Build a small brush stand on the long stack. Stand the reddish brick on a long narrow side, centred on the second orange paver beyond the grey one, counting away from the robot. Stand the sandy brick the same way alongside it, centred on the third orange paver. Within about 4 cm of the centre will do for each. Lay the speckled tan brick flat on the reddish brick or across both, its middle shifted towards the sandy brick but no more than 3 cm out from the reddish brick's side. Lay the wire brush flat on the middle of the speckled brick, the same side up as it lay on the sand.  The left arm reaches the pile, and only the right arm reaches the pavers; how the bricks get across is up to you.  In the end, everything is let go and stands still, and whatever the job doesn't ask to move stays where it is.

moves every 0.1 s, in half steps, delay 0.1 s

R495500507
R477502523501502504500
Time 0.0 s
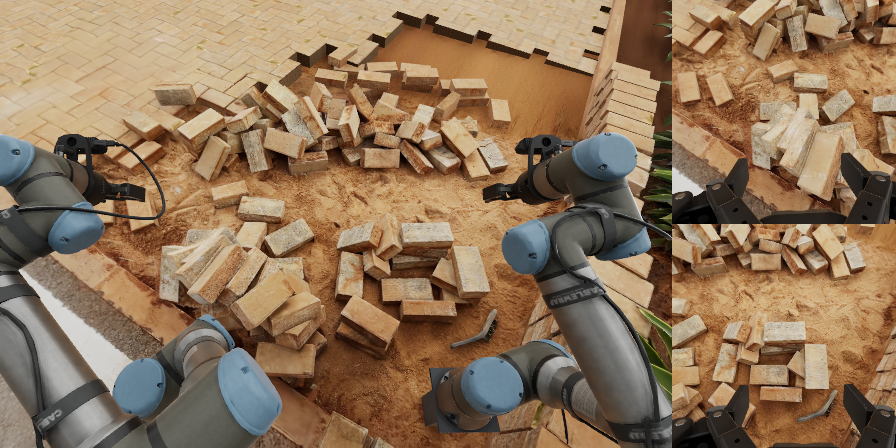C555 R607665380499589546600500502088 L381664377501587549600498501087

R448506548503504508500
R415510572504504512500
R383516591504506516500
R352526601503506520500
R320534603503508524500
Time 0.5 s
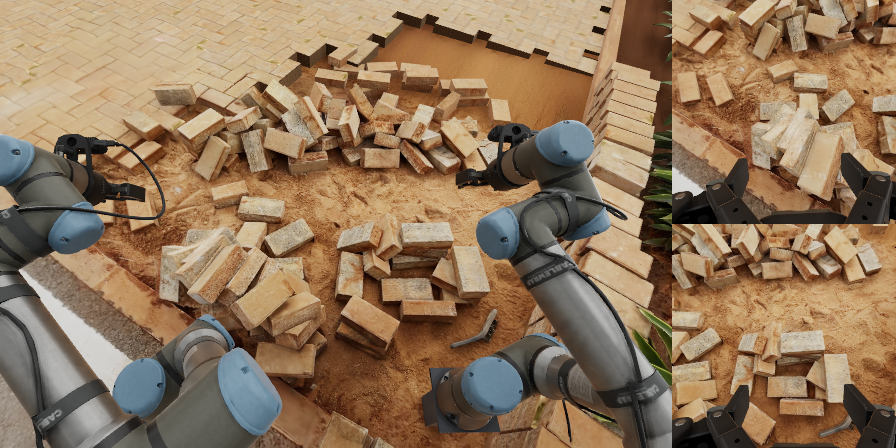C555 R590668394493588548600509499088 L381664377501587549600498501087

R290546600502508526500
R262556587498510529500
R237570567496510531500
R217582541494510533500
R204594508493508535500
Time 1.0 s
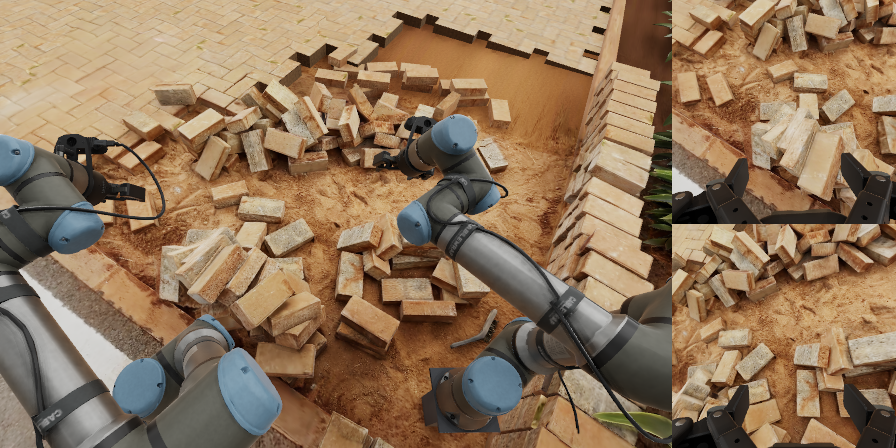C555 R537681414477585548595531491088 L381664377501587549600498501087

R200604477489508536500
R311570474491504521500
R316576455489504522500
R296588429485506524500
R321580434487504522500
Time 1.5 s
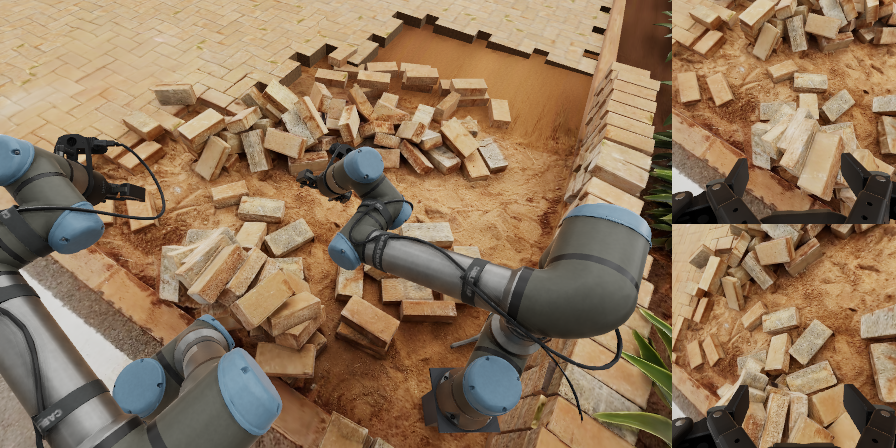C555 R476703406459581542584552482088 L381664377501587549600498501087

R340578421486504518500
R330590396485504520500
R284626350477506525500
R320616349479504523500
R351608353479504521500
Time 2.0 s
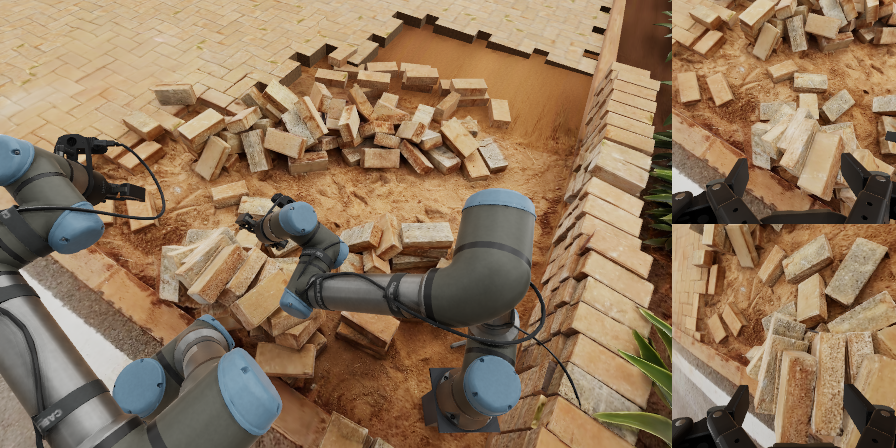C555 R436726380447578533573562471088 L381664377501587549600498501087

R382594365482502517500
R411576385484502514500
R437556412489500510500
R462534447493500505500
R483516476
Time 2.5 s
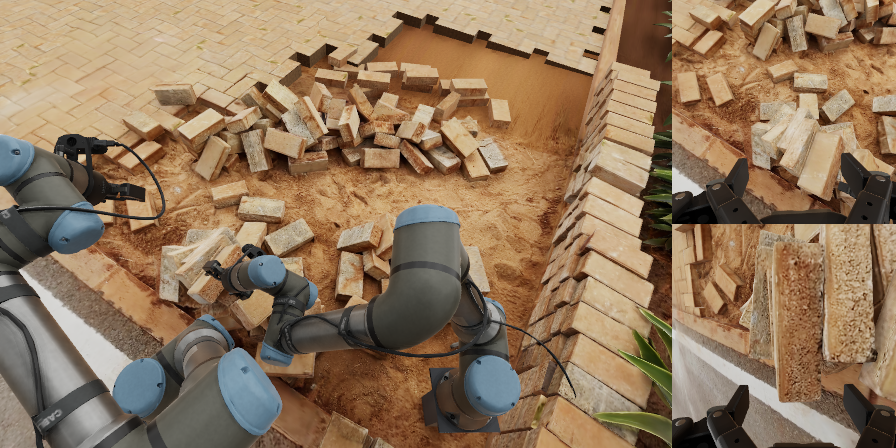C555 R416742356439575525566565463088 L381664377501587549600498501087

R495504495
hold
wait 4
R492508501
R484516504
R479522507
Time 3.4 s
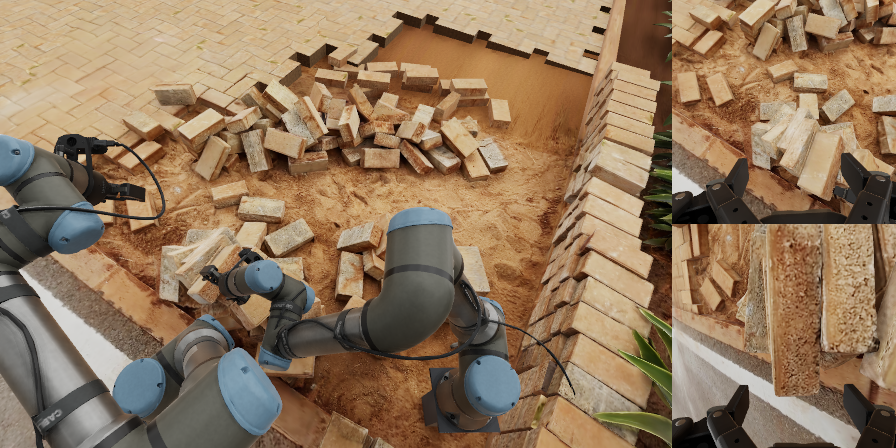C555 R415744356439576524566565463088 L381664377501587549600498501087

R479524509
R479524509
R479524509
R479522509
R483520510
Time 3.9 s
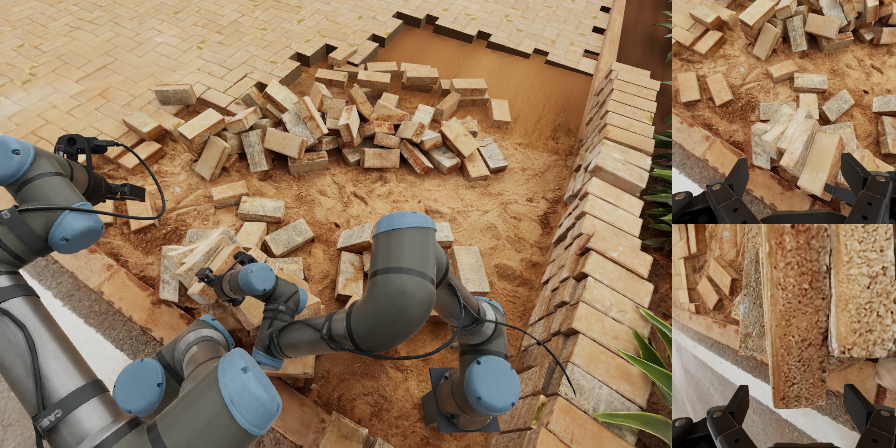C555 R410750357439576524566565463088 L381664377501587549600498501087

R483520510
R483522510
R481524511
R481524511
R481522511
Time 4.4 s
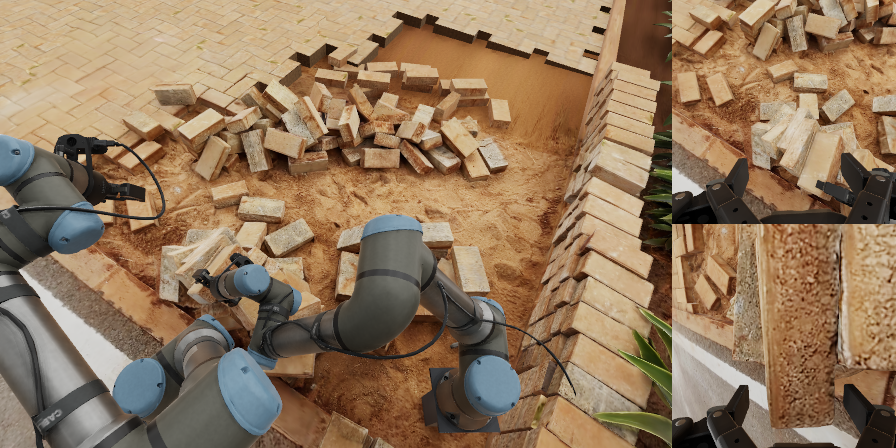C555 R405755359439576524566565463088 L381664377501587549600498501087

R481522511
R483520510
R491512507500502500460
R497504506500502500460
R501500504500500500460
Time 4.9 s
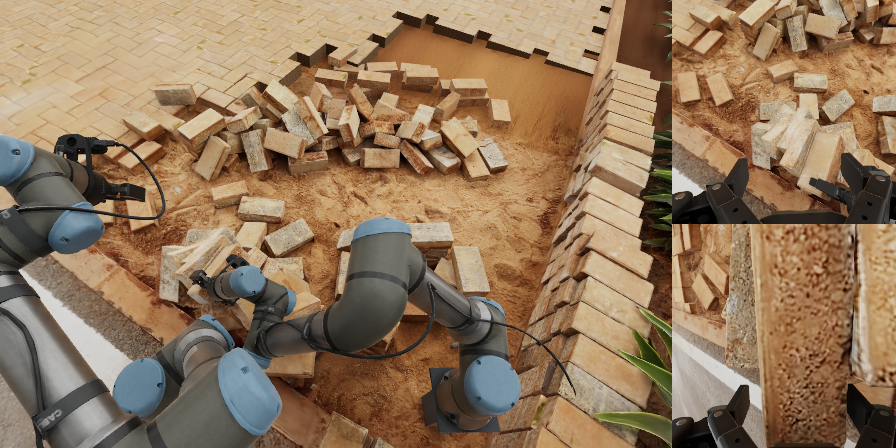C555 R402759360439576524566565463079 L381664377501587549600498501087

R500500502500500500460
R504496499500500502460
R502496500500500502460
R500500500500500500460
hold
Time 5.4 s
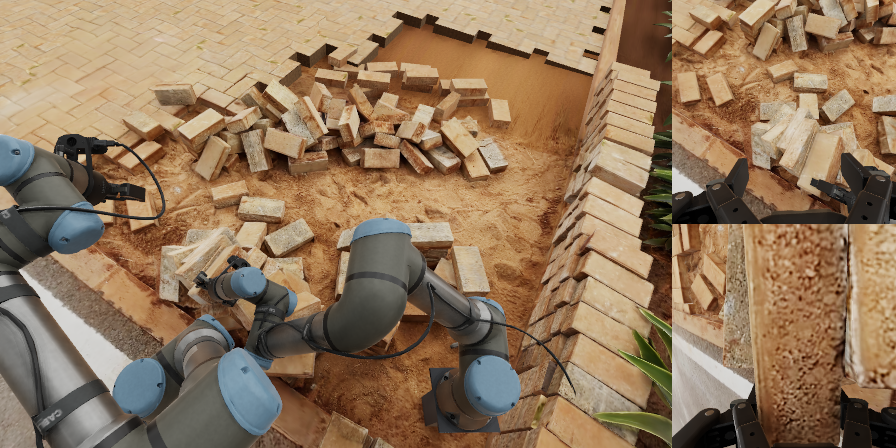C555 R403759359439576524566565463063 L381664377501587549600498501087

hold
R504496499
R504496499
R502494502
R501490504
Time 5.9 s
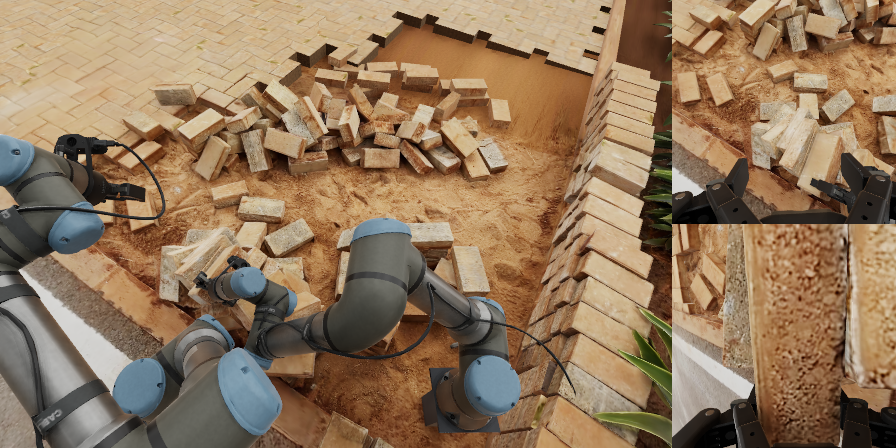C555 R403760359440576524566565463063 L381664377501587549600498501087

R499486506499498496490
R499482508
R499478508499496496490
R497474508499496496490
R499470508497494494490
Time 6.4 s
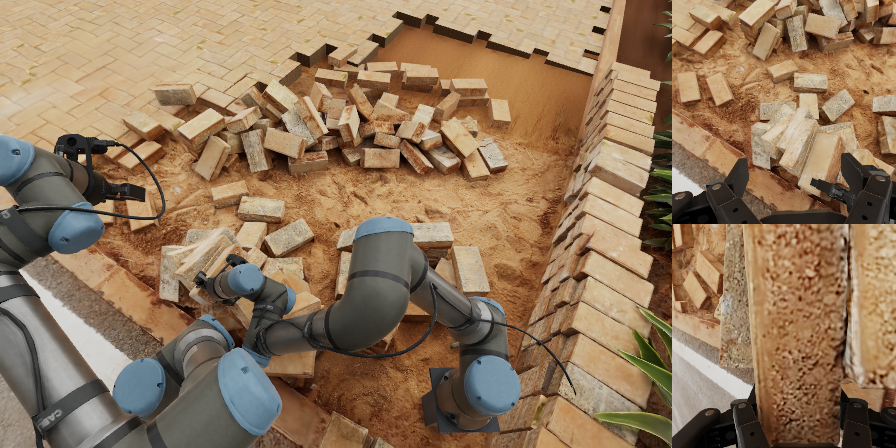C555 R403760359442579522570561463063 L381664377501587549600498501087

R501466508495494497490
R507464507492492499490
R507462509492490501490
R512456511490488501490
R514454512488486502490
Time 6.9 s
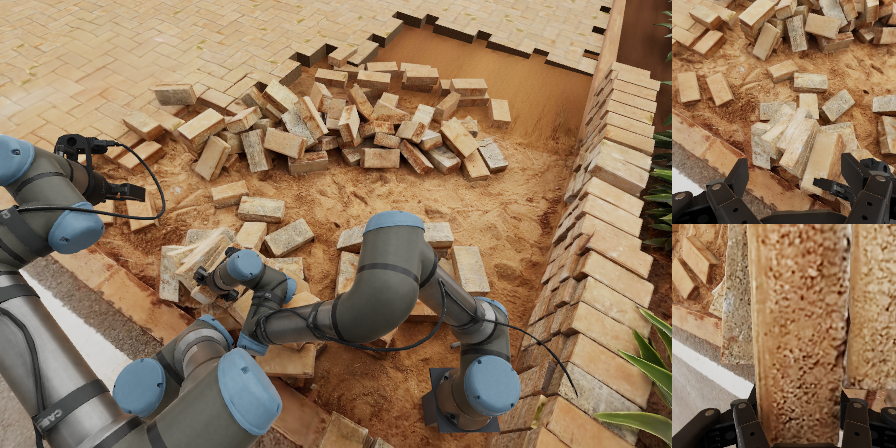C555 R406756359445582513575556464063 L381664377501587549600498501087

R520448515484486504490
R523446517483484506490
R515438522475492511490
R504432528469500512490
R494430533465506513490
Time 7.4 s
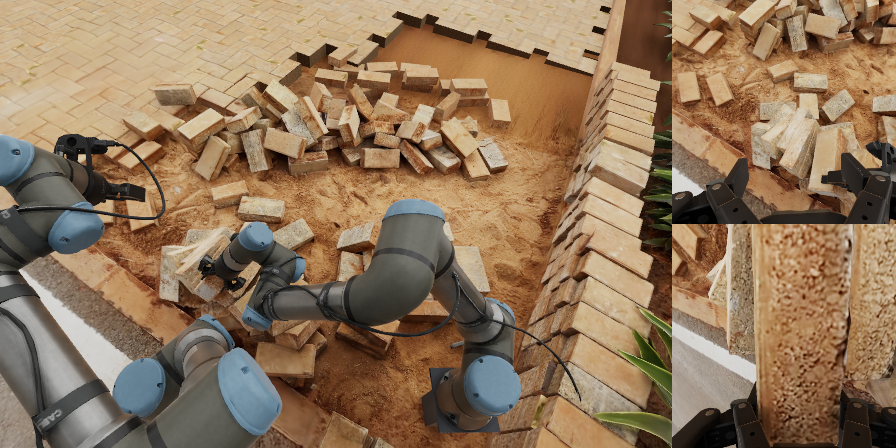C555 R410747362442581492576551461063 L381664377501587549600498501087

R496432533465506511490
R497436535463504511490
R499440536463504511490
R500442540465504511490
R502444542465506511490
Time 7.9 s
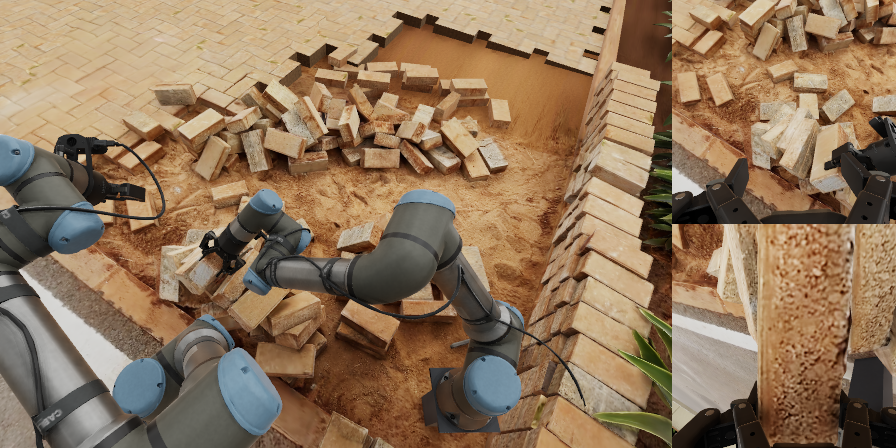C555 R410736369436572474572543445063 L381664377501587549600498501087

R502442544463506511490
R502442546463506511490
R505440548463506511490
R507440550463506511490
R507436552461506509490
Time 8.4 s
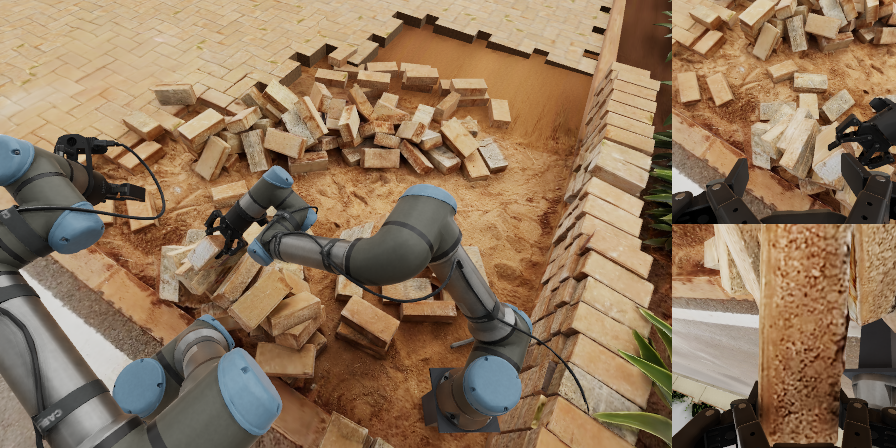C555 R411726379430558458566529431063 L381664377501587549600498501087

R507434553461508509490
R509432535475502506490
R509434519488496504490
R520422501498488500490
R532402498498486502490
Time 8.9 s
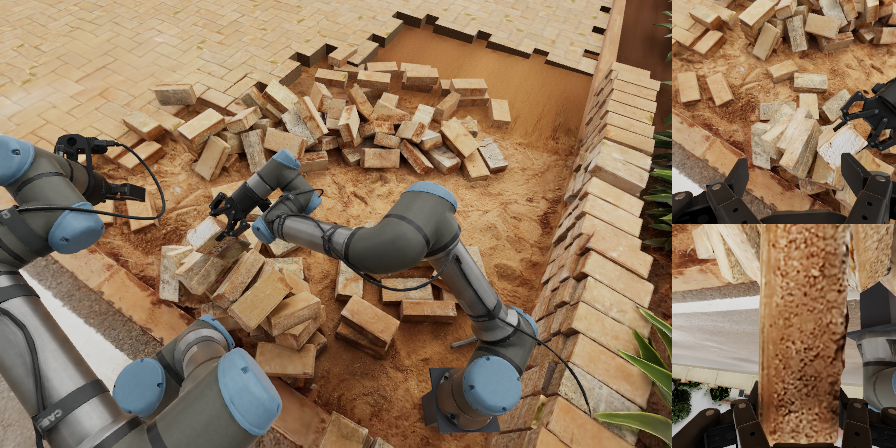C555 R413715387428546447564514425063 L381664377501587549600498501087

R557392488496484501490
R572392482496482501490
R590400478496484501490
R598408476498484502490
R601414474498486502490
